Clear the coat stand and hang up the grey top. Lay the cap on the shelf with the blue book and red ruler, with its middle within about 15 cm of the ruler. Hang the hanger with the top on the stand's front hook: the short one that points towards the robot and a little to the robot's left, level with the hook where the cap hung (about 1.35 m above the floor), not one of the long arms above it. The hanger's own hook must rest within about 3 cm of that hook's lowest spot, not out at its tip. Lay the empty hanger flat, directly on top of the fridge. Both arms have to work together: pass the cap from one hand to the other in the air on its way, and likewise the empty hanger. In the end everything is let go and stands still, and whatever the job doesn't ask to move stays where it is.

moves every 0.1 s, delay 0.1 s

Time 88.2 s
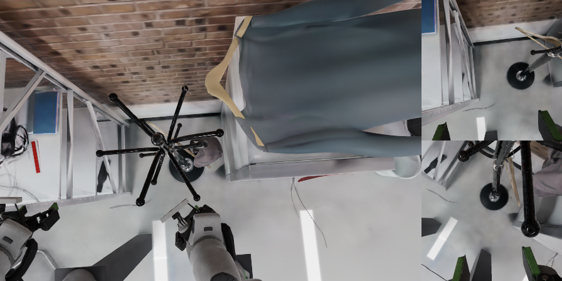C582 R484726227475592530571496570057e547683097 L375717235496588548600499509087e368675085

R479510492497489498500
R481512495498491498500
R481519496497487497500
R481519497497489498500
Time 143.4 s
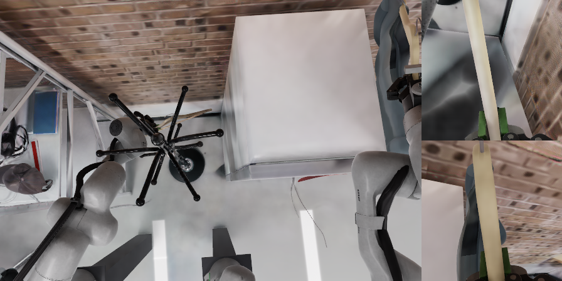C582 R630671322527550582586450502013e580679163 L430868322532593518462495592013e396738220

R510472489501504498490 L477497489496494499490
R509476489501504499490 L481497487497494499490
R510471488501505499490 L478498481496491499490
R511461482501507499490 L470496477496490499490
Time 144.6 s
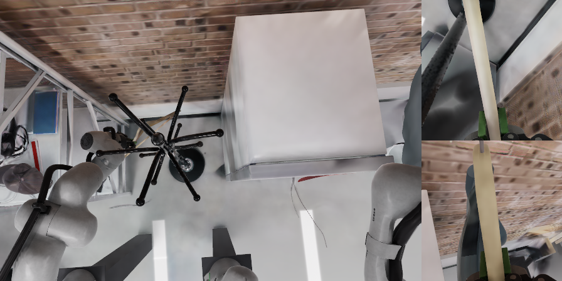C582 R635641305546551573585451481013e568666160 L402863301528595513431511572013e388714222

R497474482499509499490 L487490478497494500490
R496480486500508499490 L490490479497494500490
R497481482501510499490 L489489474496492500490
R493476475499514499490 L485484466495491501490
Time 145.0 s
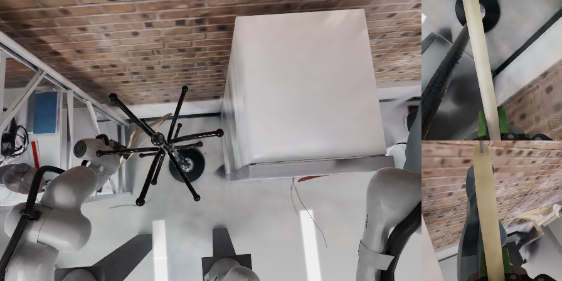C582 R633633297555552565582451470013e560661159 L396860292527596511423514562013e387706220

R493480484499510499490 L491486478497494500490
R493484487500509499490 L492489478497494501490
R494485484501510499490 L491489473496492501490
R489482479500513498490 L488483465496491501490
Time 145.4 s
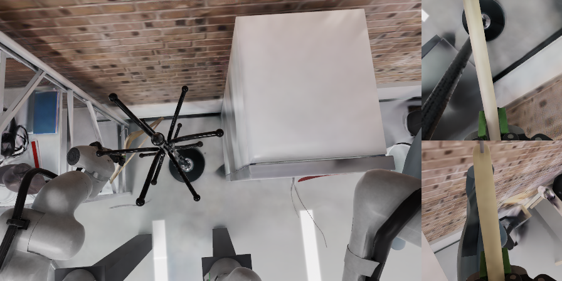C582 R629628290563554556577451459013e553657158 L391855282525597508416517552013e386697217

R491485486500509498490 L493485477498494500490
R492487487501509499490 L492488478497495501490
R492487483501511499490 L491488474496493502490
R485485480500513498490 L489483465495492502490
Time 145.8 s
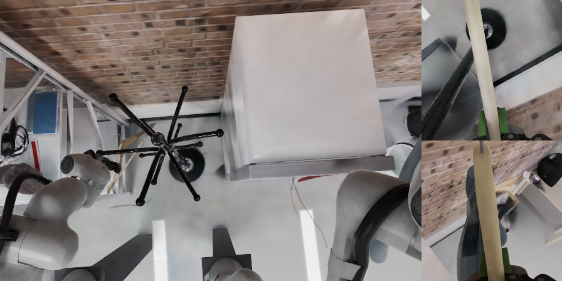C582 R624624284570555546571452449013e546654158 L387850271523597506411519542013e386689213

R488487488500509498490 L494485476497495501490
R490488488501508499490 L492488478498495501490
R488488483502511499490 L490488474497492501490
R479488481501513499490 L488483465496492502490
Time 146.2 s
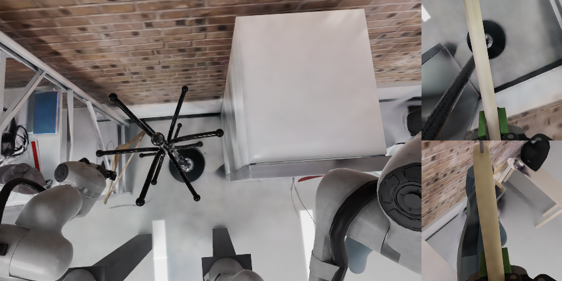C582 R618622278576555535563452439013e541652158 L384844261521598503407519532013e386682208

R485490488501509498490 L493486476497495502490
R488491487502509498490 L493489477497495502490
R485490483503510498490 L490489473496493502490
R475492480503512499490 L487484466496493502490
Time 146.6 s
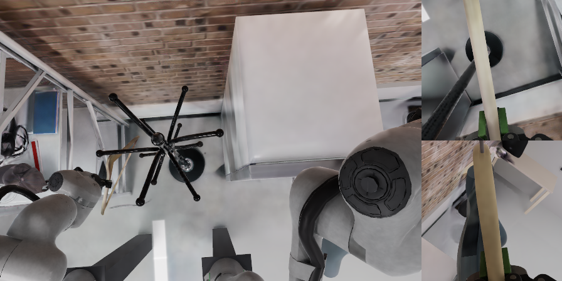C582 R610620273580555524553453430013e536651159 L380839251519598500404519521013e385676203

R483492487503508499490 L492486477497495502490
R486494486503508499490 L492489477497495502490
R481495483505510499490e490498497 L489490473496494503490
R470497479505512500490 L486486465496493503490
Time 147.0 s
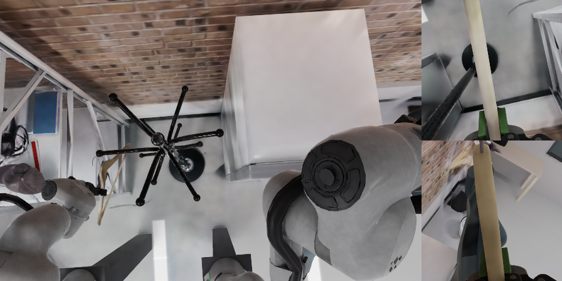C582 R602620266582555515544457421013e534650158 L376834240517599496402517511013e384670197

R480496486503508499490 L491488476498495502490
R485498487503507499490 L491491477498495503490
R481499484506508500490 L488492473497494504490
R470502480507509501490 L485488465496494504490
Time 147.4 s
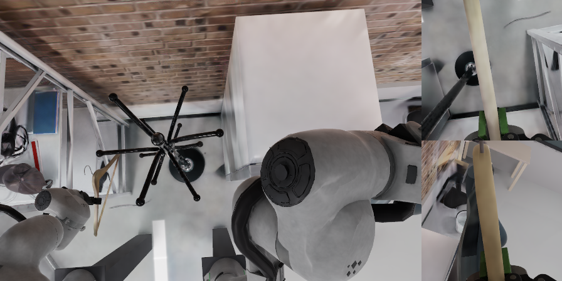C582 R591621260583556508534462414013e531649156 L371830230513599494401513500013e383665191

R481499486505506500490 L491489476497496502490
R485501488504506499490 L490493479496496503490
R481504485505507499490 L489497475495494504490
R471506481506507500490 L487495468493493505490
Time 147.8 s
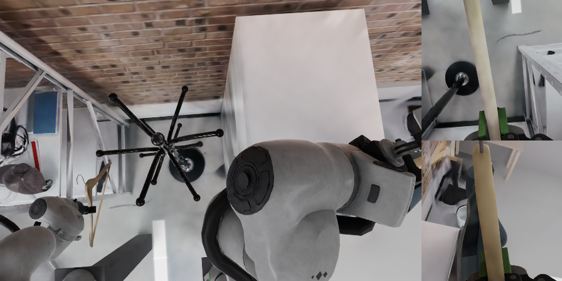C582 R581624254582557503525468409013e530649153 L366827219509599489401509491013e381661185

R482502487505505500490 L492494479496496503490
R486505489504504500490 L498497493
R481510487505504501490 L500500499
R471514484505504501490 L499501498
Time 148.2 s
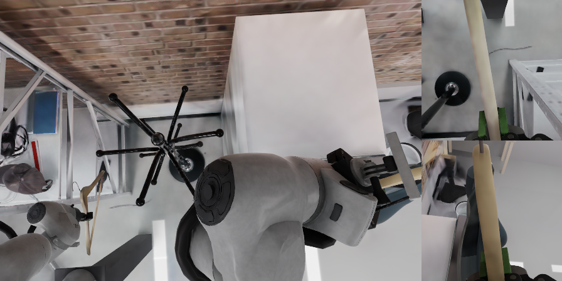C582 R572628248581558500519474405013e531650150 L364826213507599484401504486013e381659182

R483507489504503500490
R486509492503502500490
R482513491504502501490
R474518486504501501490
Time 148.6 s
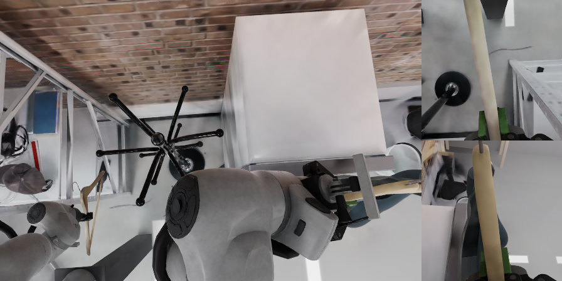C582 R562634243580560499515478404013e532650145 L364826212507599484401504486013e381659182

R484510491
R487511493503501500490e498502490
R483515492503501501490e498502489
R475520488503501501490 Le506501499
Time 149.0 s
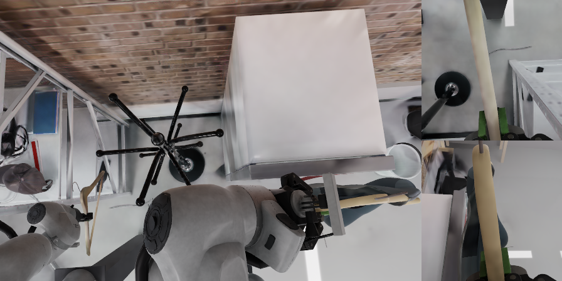C582 R554641238579561500514481403013e533651141 L364826212507599484401504486013e381659182

R485512492 Le507501499
R487512493502500501490
R483516492503500501490
R476521488503500501490
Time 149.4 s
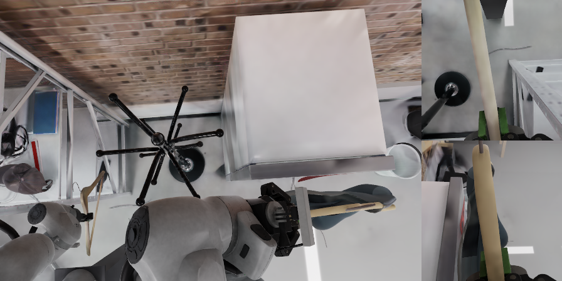C582 R546649234578562500514483402013e534652137 L364826212506599484401504486013e383659182

R485513492
R488512494502500501490
R483516492503500501490
R477522488503499501490
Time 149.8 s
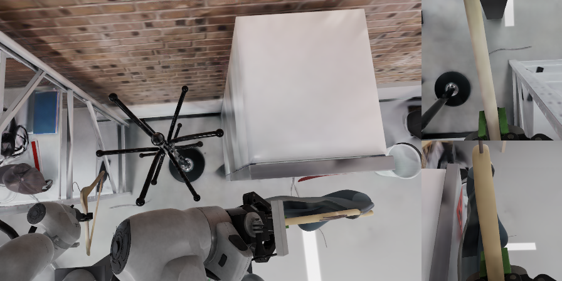C582 R538657230578563501514485402013e535653134 L364826212506599484401504486013e382659182

R486514492
R488513494
R483517493502500502490
R476523490e498503491
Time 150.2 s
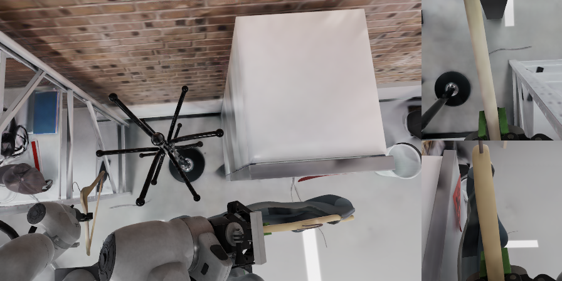C582 R530665225577564502514486402013e536655131 L364826212507599484401504486013e382659182

R486514493e498502492
R488514496
R484518496 Le506501499
R477525493502499501490 Le506501499
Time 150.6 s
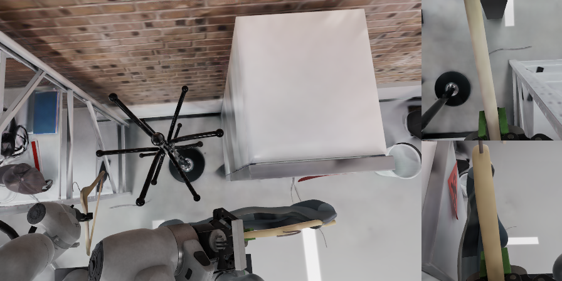C582 R523674221576564502515486402013e536655129 L363826212507599484401504486013e383659182

R485515496
R487515498
R485519498501500502490
R478527497
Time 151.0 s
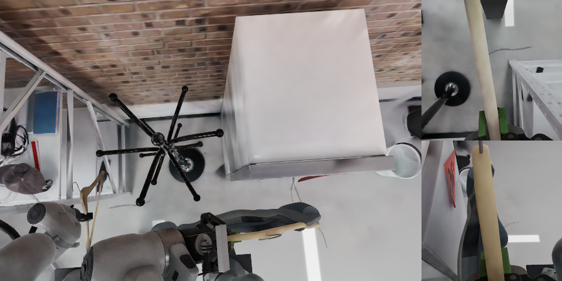C582 R516683218576565503515487402013e536655129 L363826212507599484401504486013e384659182

R486516500
R487515501501501500490e491498501
R483520501e489497502
R478529501501502501490
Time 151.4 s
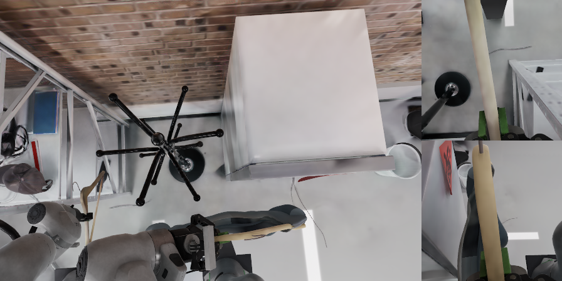C582 R509693216576565502515486402013e534655129 L363826212506599484401504486013e384659182

R486518503
R488516503
R484520502501501501490
R479529501
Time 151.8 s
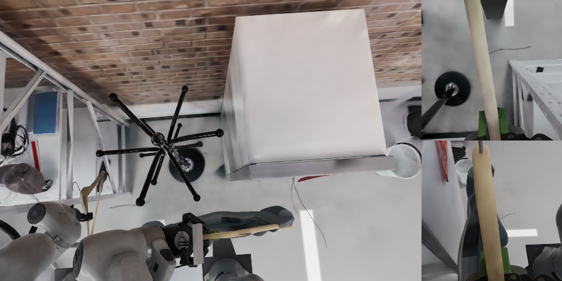C582 R503703216575566501513487402013e531653131 L364826212506599484401504486013e384659182

R485518503
R486516503501501501490
R484521502501502501490 Le506501499
R480530502500502500490 Le506501499
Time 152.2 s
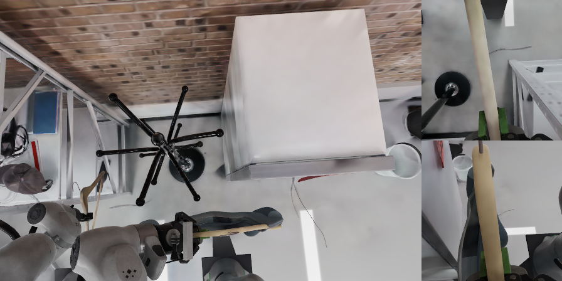C582 R497713215575566499511486402013e527652135 L364826212507599484401504486013e384660182

R486519504
R486516503501501501490
R484521502501502501490
R480531501
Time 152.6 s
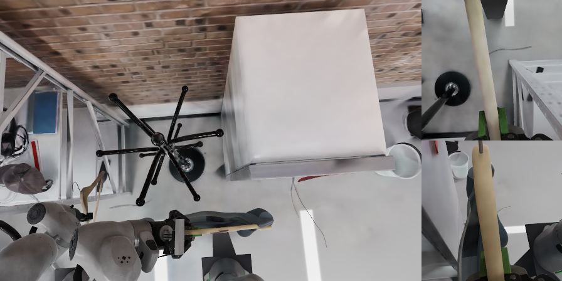C582 R491723215575566496508485401013e523650140 L363826212507599484401504486013e385660182

R486520503501502500490
R486516503
R484520502501502501490
R480531502
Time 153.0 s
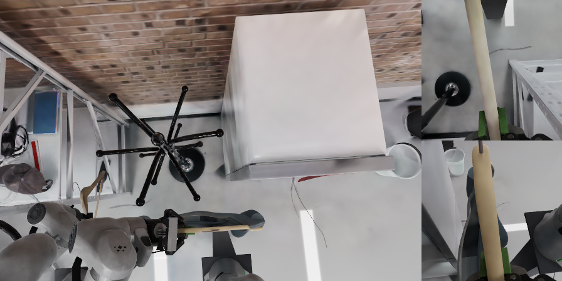C582 R485734214575566494505485401013e517649146 L364826212506599484401504486013e385660182

R486522504500502500490
R486517503
R484520502500502501490
R480531502
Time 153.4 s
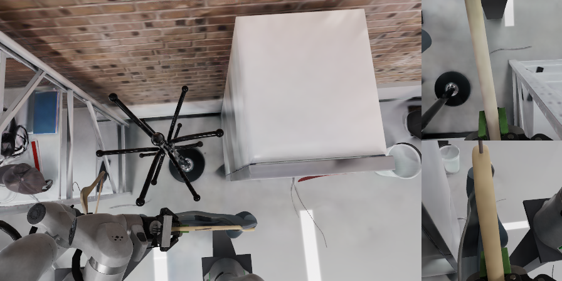C582 R480744214575565492503484401013e511648153 L364826212506599484401504486013e385660182

R486522503500502499490
R485517504500502500490
R483520503
R479531504499502500490 Le506501499
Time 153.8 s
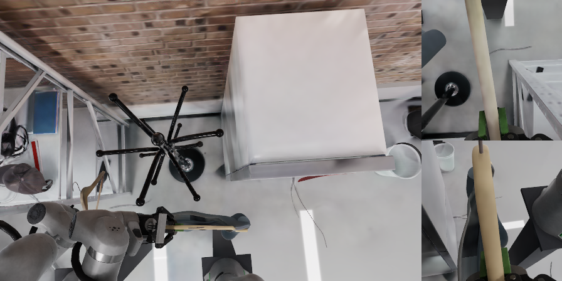C582 R475755213576564488500483402013e504649161 L364826212506599484401504486013e386660182

R486522505 Le506501499
R486517508500502499490
R484520510500502499490
R480531512499502499490
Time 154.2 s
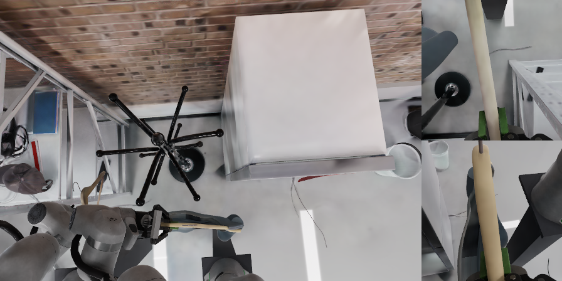C582 R469766214576563485497481402013e497652171 L364826212506599484401504486013e387660181

R485522511
R486514517500501499490
R483513521499502498490
R479523525497503497490
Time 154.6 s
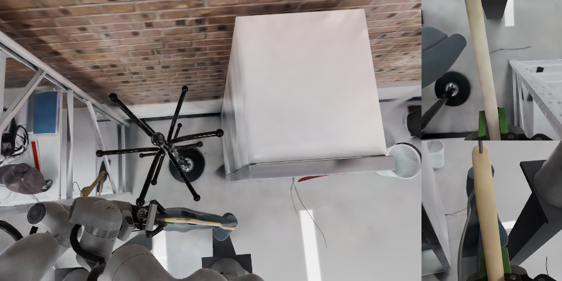C582 R464775217577561482494479403013e489657181 L364826212507599484401504486013e387660181

R485518519498502498490
R484506521500503497490
R480500525501504497490
R476507531499504496490
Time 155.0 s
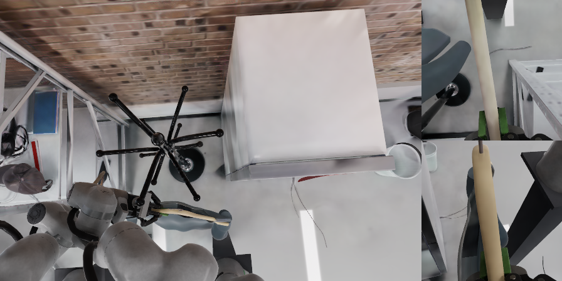C582 R457782224578558476488476404013e481666192 L363826212506599484401504486013e387660181

R483509524499503496490
R486502517501502496490e478520505
R485498514502502497490e479515498
R484500514502501497490 Le506501499
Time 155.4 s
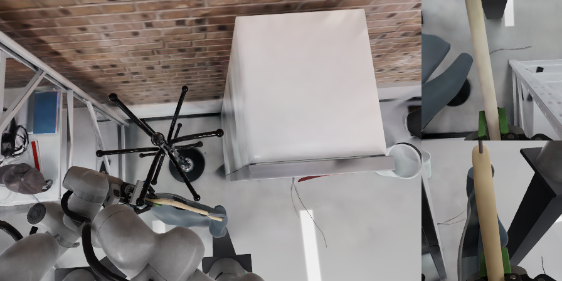C582 R451785232580553471482475405013e473676199 L363826212506599484401504486013e387660181

R488503512501501497490 Le506501498
R492501512501501498490
R493499510501501498490
R493498509e487510495
